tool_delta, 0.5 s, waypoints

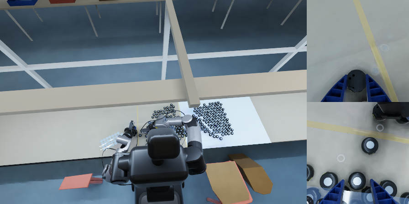R -81 1381 399, -46 88 -13, -27 0 96, 36. L -223 1403 484, 13 72 68, 98 0 -19, 24. Camera 1420, -1 87 49, 100 1 0

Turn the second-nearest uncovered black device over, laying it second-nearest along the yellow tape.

R494500518500500500501 L499502495499499499518
